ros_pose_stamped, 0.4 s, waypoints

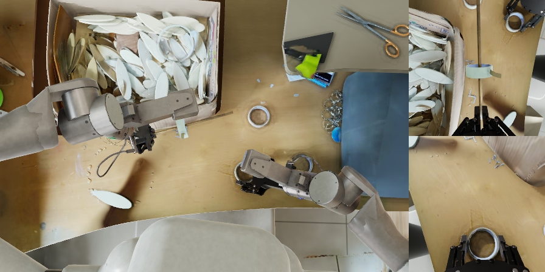R 237 -95 19, 22 61 -76, 94 -34 0, 51. L 292 118 168, 7 -25 -96, -96 -29 0, 4. Camera 106 1 1105, 19 1 -98, 3 -100 0
right_pose: {position: {x: 0.2369, y: -0.0950, z: 0.0185}, orientation: {x: -0.769, y: -0.539, z: -0.282, w: 0.198}}
right_gripper: {position: 0.0514}
left_pose: {position: {x: 0.2919, y: 0.1177, z: 0.1679}, orientation: {x: 0.795, y: -0.592, z: 0.105, w: 0.081}}
left_gripper: {position: 0.0038}

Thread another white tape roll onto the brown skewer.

right_pose: {position: {x: 0.2387, y: -0.0949, z: 0.0388}, orientation: {x: -0.775, y: -0.526, z: -0.279, w: 0.212}}
right_gripper: {position: 0.0282}
left_pose: {position: {x: 0.2920, y: 0.1176, z: 0.1681}, orientation: {x: 0.795, y: -0.592, z: 0.106, w: 0.081}}
left_gripper: {position: 0.0000}
